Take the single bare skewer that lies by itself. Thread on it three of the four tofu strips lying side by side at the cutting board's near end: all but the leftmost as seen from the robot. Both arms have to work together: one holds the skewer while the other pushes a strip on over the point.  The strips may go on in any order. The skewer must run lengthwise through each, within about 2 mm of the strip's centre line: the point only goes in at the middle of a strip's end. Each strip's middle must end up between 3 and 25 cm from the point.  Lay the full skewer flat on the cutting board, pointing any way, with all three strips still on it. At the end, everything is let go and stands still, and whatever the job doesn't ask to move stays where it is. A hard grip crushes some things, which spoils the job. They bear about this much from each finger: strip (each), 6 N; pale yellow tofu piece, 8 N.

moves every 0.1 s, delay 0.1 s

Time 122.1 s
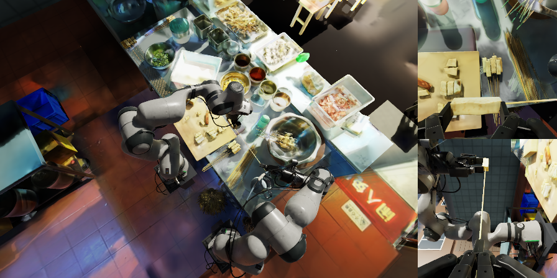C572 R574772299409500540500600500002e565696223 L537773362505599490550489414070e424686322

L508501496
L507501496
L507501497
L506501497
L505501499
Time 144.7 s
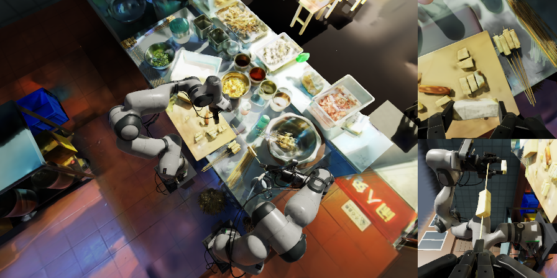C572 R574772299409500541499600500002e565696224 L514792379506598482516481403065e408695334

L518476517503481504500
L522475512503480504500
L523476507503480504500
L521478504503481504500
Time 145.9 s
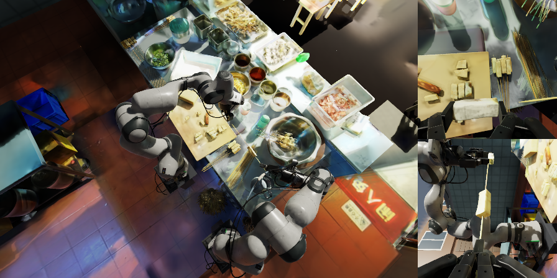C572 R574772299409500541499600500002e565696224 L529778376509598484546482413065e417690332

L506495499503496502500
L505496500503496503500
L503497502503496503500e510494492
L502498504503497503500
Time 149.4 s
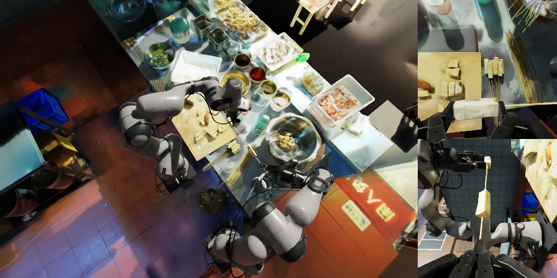C572 R574772299409500541499600500002e565696223 L536775366506599488551487415065e422688329

L510503486
L510503485
L509503488
L508504491
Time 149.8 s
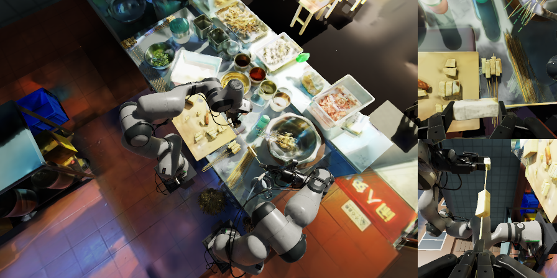C572 R574772299409500541499600500002e565696223 L537774364506599488551486415065e422688329

L506504493
L506504494
L505504495
L505504495
L505504496
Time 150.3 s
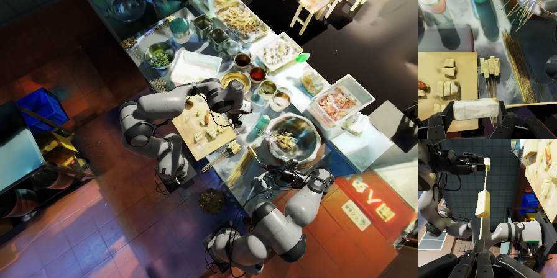C572 R574772299409500541499600500002e565696223 L538774362506599487551486415065e423688329

L504503497
L502502498
hold
hold
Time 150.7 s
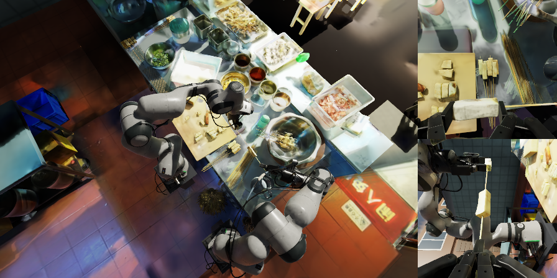C572 R574772299409500541499600500002e565696223 L539775362507599488551486415065e423688329

hold
hold
hold
hold
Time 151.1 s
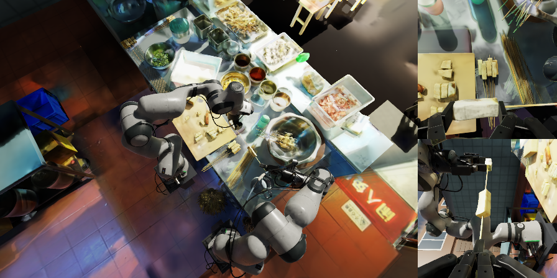C572 R574772299409500541499600500002e565696223 L539776361507599487551485415065e423688330

hold
hold
hold
hold
hold
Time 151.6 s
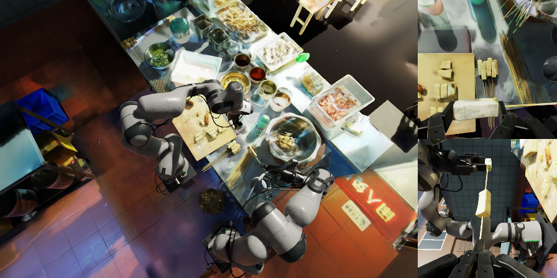C572 R574772299409500541499600500002e565696223 L539775361508599487551485415065e422688330

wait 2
L499500500500499500511
L499500501500499500511
L499500501500499500508
hold
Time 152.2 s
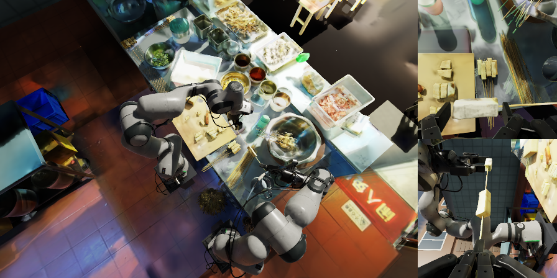C572 R574772299409500541499600500002e565696223 L539775361508599487551484416076e422688330

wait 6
L500497501
L499494501499500499500
L500495501
L500495501
L504496494
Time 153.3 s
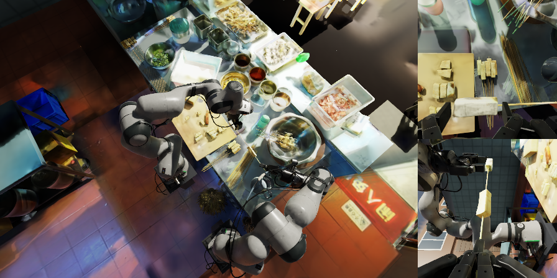C572 R574772299409500540499600500002e565696223 L539775362509599486552484416075e422688330

L508497487
L513498479
L517498473
L523499465
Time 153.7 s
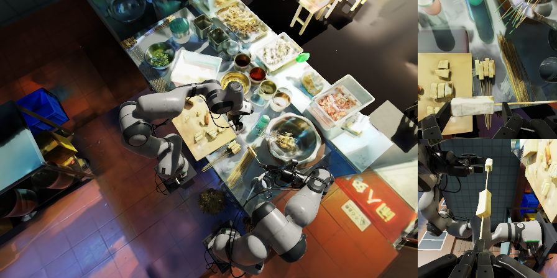C572 R574772299409500541499600500002e565696223 L540774359509599486552483416075e422688330

L528500458
L523502467
L523502469
L522502472
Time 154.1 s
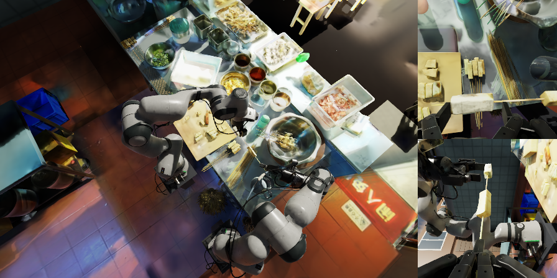C572 R574772299409500541499600500002e565696224 L545773349509598486551483416075e424688330

L522501473
L519501479
L518501482
L517501484
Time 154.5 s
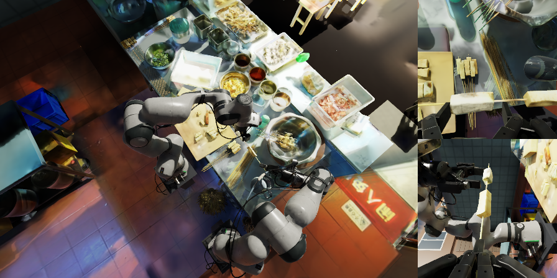C572 R574772299409500541500600500002e565696224 L549774342509598486551483416075e426687330

L517500485
L516499486
L516499487
L515499488
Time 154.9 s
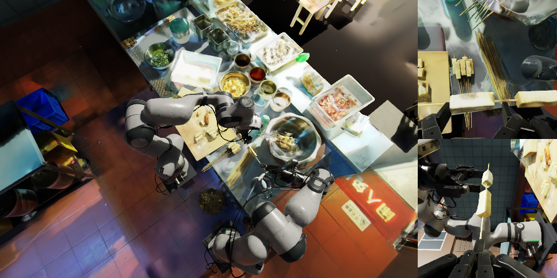C572 R574772299409500541500600500002e565696224 L551774339509598485552483416075e428686329

L515499488
L515499488
L514499490
L513499493
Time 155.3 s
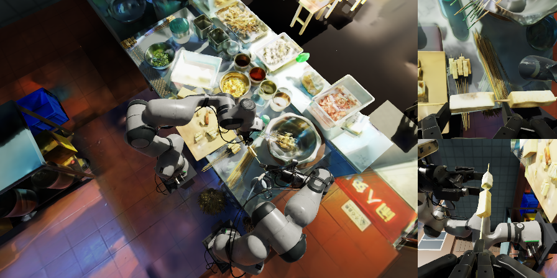C572 R574772299409500541500600500002e565696224 L552774336510598485552483416075e429686329

L512499495
L511499496
L510499496
L510499496
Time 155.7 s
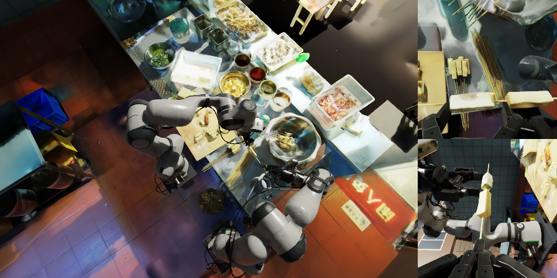C572 R574772299409500541500600500002e565696224 L553774336509598485552483416075e430686329

L509500497
L507500498
L504501500
hold
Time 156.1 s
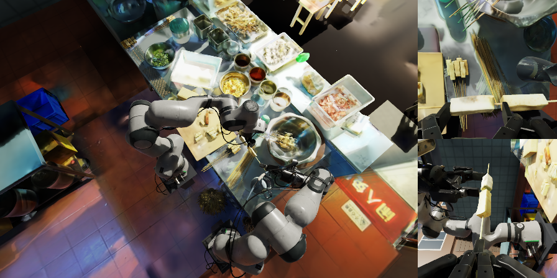C572 R574772299409500541500600500002e565696224 L555774334509599486552483416075e432685328

hold
L498499500
L498499500
L498499500
L498499500
L498499500
L498499500
L498499500
L498499500
L498500500
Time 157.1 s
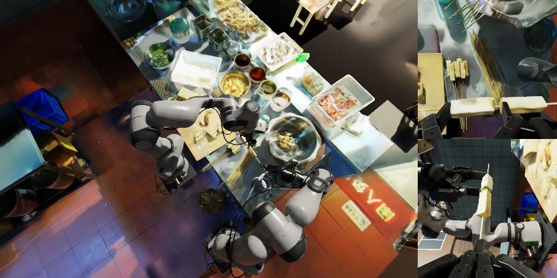C572 R574772299409500541500600500002e565696224 L556774335509599486552484416075e433685327

L497500500
L497501500
L497502500
L497502500
L498502500
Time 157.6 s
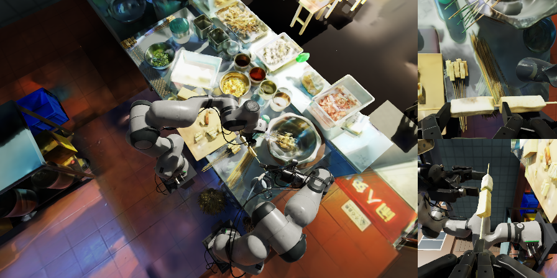C572 R574772299409500541500600500002e565696224 L556773334509599486552483416075e432685328

L498501501
hold
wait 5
L490482504501502501500
L480464509501504501500
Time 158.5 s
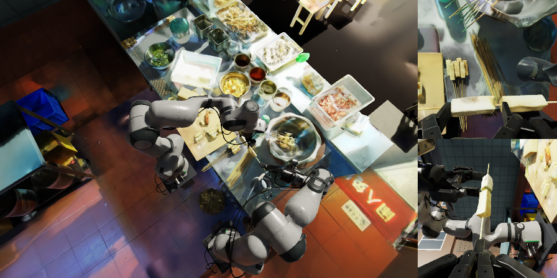C572 R574772299409500541500600500002e565696224 L555773334509599486552483416075e431685328

L468464515501509500500
L460469520502514499500
L456480521503516499500
L453492520503518499500
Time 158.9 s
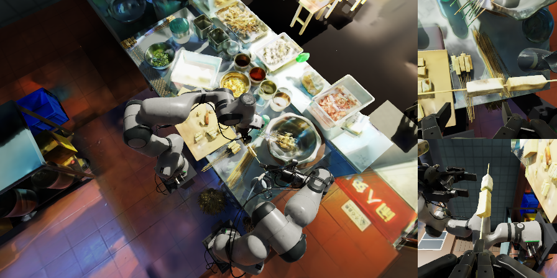C572 R574772299409500540499600500002e565696224 L547765338507598484544482412075e424687330

L453501519503518500500
L453505519503519500500e461518504
L454510519502519500500
L455514519502519499500
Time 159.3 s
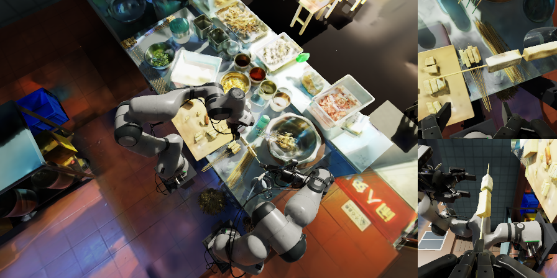C572 R574772299409500540499600500002e565696224 L534764344504599484527483405075e413692332

L456517519503519499500
L458522517503519499500
L460526516503519499500
L463528515502518499500
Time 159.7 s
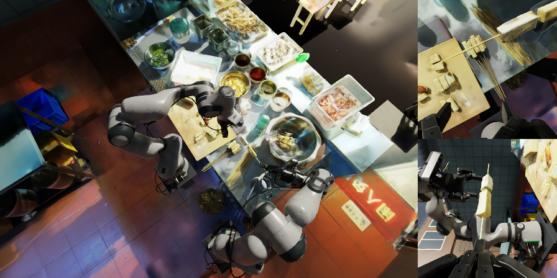C572 R574772299409500540499600500002e565696224 L521770349502599484508484402075e404697332

L465532515502519499500
L466534515502519499500
L468534514503519499500e475520497
L469535514503518499500e476519495
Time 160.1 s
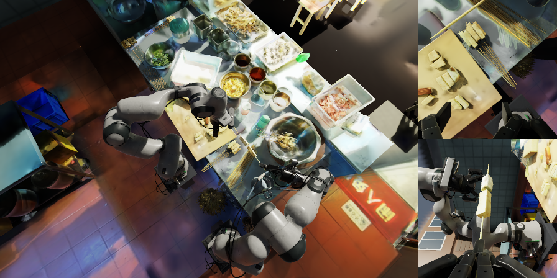C572 R574772299409500540499600500002e565696224 L511779353499599484489484402075e396703333

L469535515503518498500
L471535516503518498500
L473536516503518497500
L475536516503518497500
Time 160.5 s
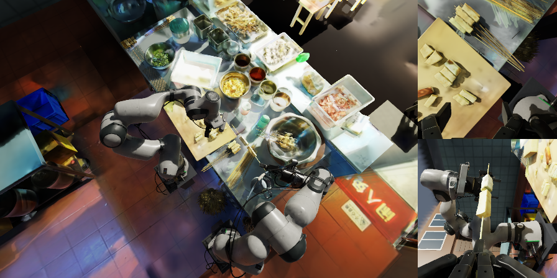C572 R574772299409500540499600500002e565696224 L501790356495599486471485406075e390708332

L476536516503518497500
L478538515503518497500
L480540515503518497500
L482541514503518497500
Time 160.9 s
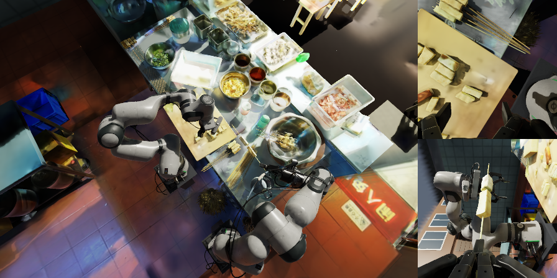C572 R574772299409500540499600500002e565696224 L493802360494599487453486413075e385713331

L485543513503518497500
L488544512503518498500
L489544512503518498500
L491546512503518499500
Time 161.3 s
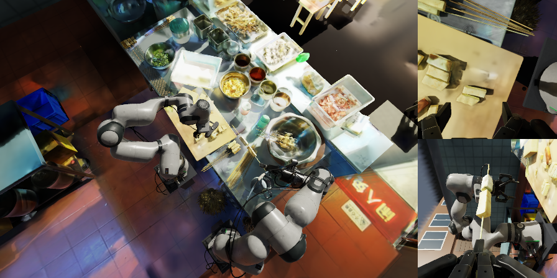C572 R574772299409500540499600500002e565696224 L488815361494599489437488423075e383716330

L490548513503518500500
L490547513503517501500
L492535513503512502500
L493530513504507503500e519485518
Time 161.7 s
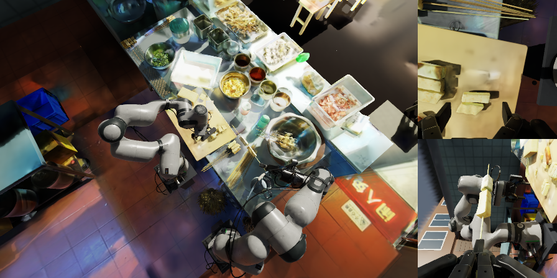C572 R574772299409500540499600500002e565696224 L486828361495599490424490436075e383716333

L494526515504504503500e518486518
L494525515504502503500
L494522515503500502500
L494519516504499502500
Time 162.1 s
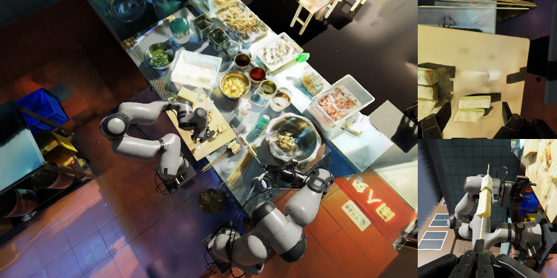C572 R574772299409500540499600500002e565696224 L485835361494599491420490440075e386714337

L494516517504498502500
L494514517504498503500
L494513517504498503500
L495512517504498503500e512494513
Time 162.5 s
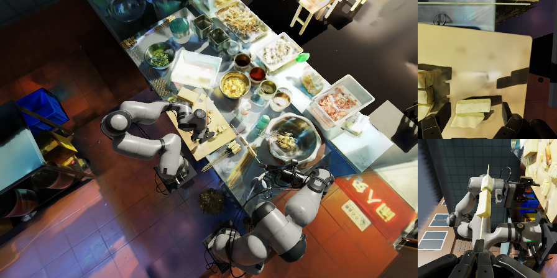C572 R574772299409500540499600500002e565696224 L484840361495599490420490441075e388714339

L495512518505498503500e511495513
L496509518505497503500
L497505518504497502500
L497503518504497502500
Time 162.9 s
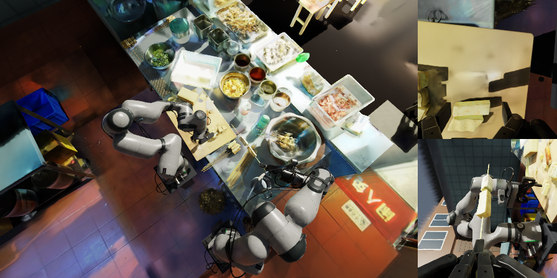C572 R574772299409500540499600500002e565696224 L484842361494599491419489442075e389714342

L497502519504497502500
L497502518504497502500
L497502518504497502500
L497502515504498502500
